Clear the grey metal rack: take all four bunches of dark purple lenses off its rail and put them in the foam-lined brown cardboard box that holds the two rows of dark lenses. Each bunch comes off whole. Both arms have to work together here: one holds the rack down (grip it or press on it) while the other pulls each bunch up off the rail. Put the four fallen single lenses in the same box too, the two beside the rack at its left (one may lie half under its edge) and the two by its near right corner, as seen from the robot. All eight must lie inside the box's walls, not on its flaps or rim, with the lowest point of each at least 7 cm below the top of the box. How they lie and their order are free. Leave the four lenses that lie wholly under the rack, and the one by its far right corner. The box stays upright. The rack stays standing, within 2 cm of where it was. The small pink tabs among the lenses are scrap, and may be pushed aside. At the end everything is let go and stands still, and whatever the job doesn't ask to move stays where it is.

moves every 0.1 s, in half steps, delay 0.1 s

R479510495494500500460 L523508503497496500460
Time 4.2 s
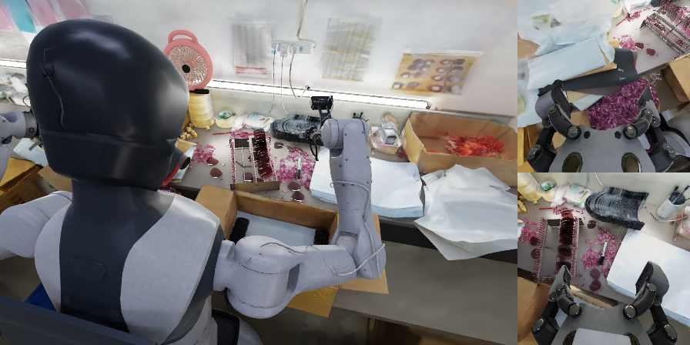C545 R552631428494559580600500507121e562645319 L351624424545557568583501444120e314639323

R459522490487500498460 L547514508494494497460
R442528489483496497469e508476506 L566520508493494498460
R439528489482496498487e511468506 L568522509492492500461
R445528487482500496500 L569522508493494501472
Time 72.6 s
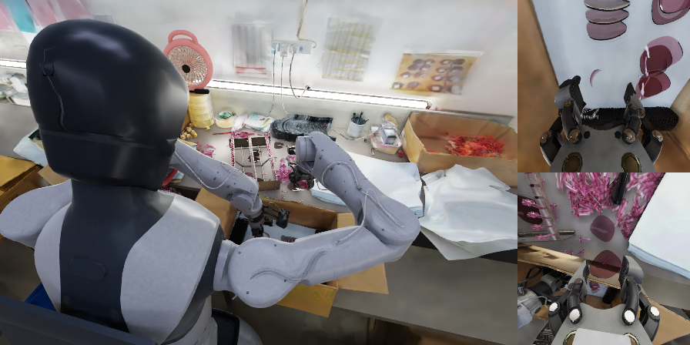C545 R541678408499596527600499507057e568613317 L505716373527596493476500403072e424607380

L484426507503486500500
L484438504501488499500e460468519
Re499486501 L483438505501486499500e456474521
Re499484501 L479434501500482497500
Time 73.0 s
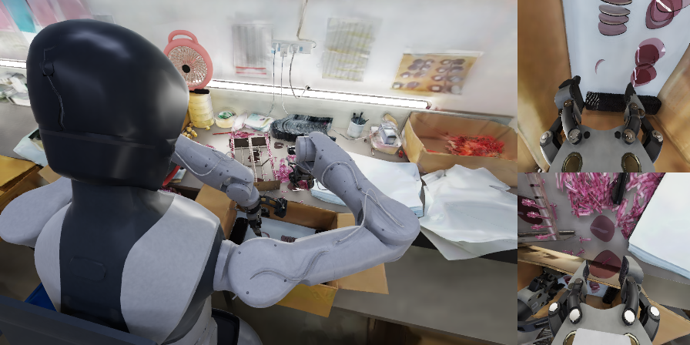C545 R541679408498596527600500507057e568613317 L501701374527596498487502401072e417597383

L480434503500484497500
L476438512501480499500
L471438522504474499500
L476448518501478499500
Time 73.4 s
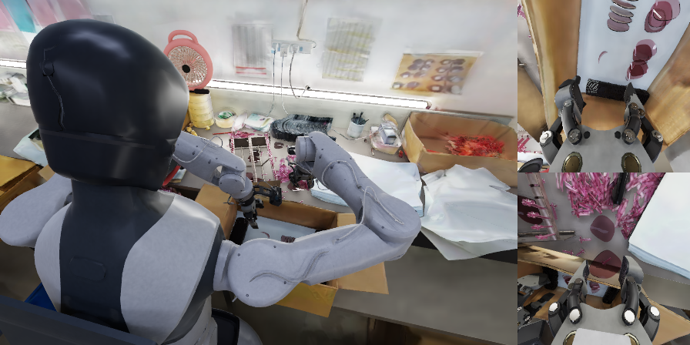C545 R541678408499596527600499507057e568611317 L496689377528596504503503400072e410591385

L474454525501476499500
L468458536503468497500
L465462545506464497500
L465468545503462497500
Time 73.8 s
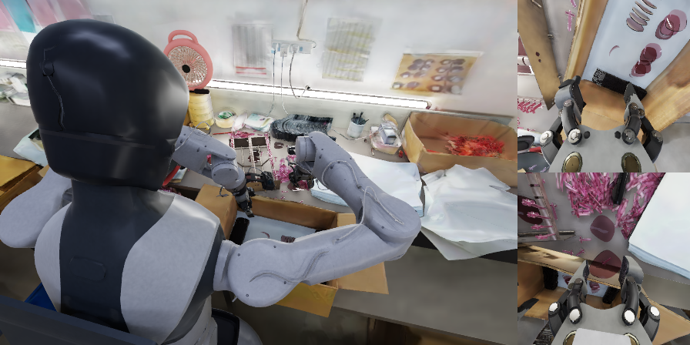C545 R541678408499596527600499507057e568611317 L490681385528595512525505403072e402586386

L468476548503464497500
Re499488501 L470480552504464496500
R487490490500490500490e502486493 L468486551503462497500
R479480479500480497490 L467490552503462497500e482488498
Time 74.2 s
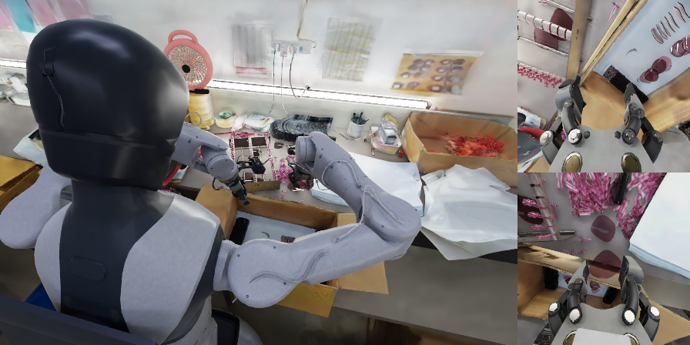C545 R540678407498596527599500510057e568610316 L483677395525594522550507414072e396583387

R467474466500470500490 L470494555504464499500e486488497
R460476458500466500490 L467494558506464500500
R455482457500464500490 L468494556503462497500
R454490456501462501490 L468496556503462497500
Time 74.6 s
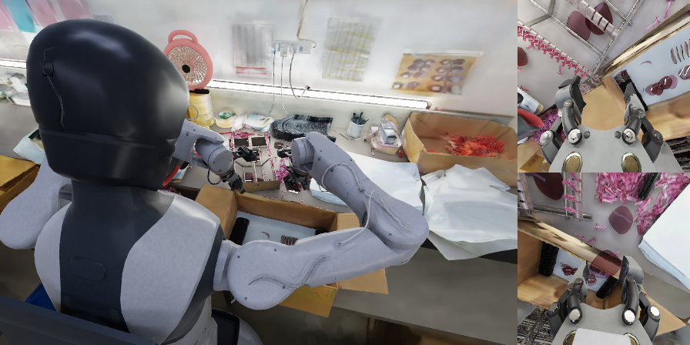C545 R531674399491596525594499534057e569610312 L476675406519593531572509431072e393583387

R457498456501464501490 L470498555503462497500e494494497
R457502456500464500490 L471496553504462496500e499490496
R455504457500464500490 L465494559507462499500
R455506457501464499490 L468496556504462499500
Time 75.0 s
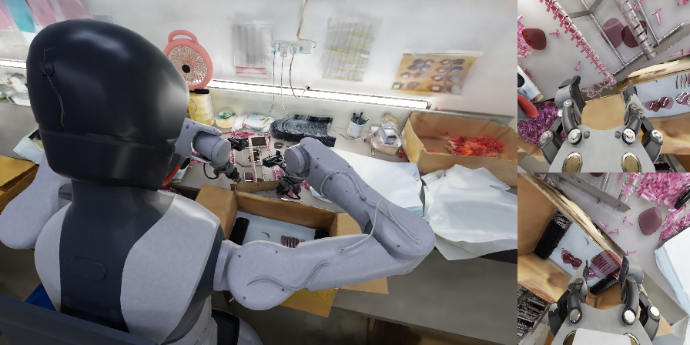C545 R523675391485596522583500555057e570611309 L471675416512592537586509450072e392583387

R455508457501464499490 L468498556503462497500
R454512456500462500490 L468496556503462497500
R458520457499462501490 L465494559506462500500
R458530457499464501490 L467492560506464500500
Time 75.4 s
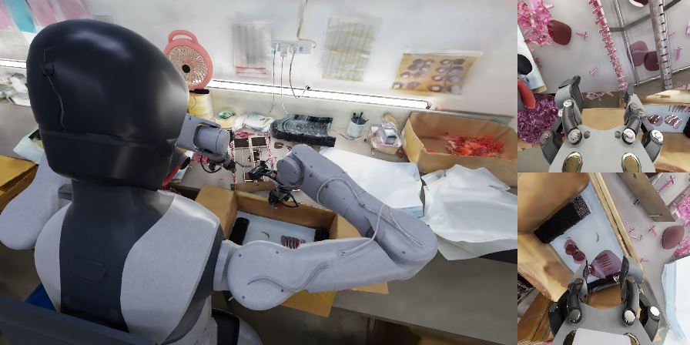C545 R513677382479596517562499578056e570612307 L463674429502591541598507480072e394581386

R462540461500466500490 L467494560506464500500
R467550463499468501490 L467494560507462499500e536484482
R475560469497472500490 L465500559507462499500
R482566476497476500490 L462504562506464500500
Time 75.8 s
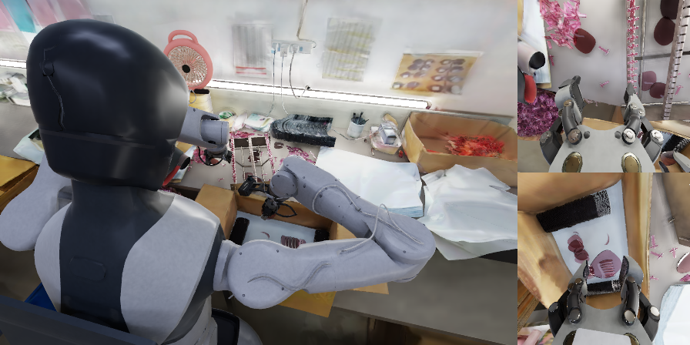C545 R506686376475596513543499590056e570614307 L457674440491590544600506507072e400579383

R486570483497482500490 L464516558504466499500e534514498
R494572489497488500490 L464524555504468499500e535520499
R499574493497490500490 L464532552504472501500
R500574494497490500490 L464540549504474501500
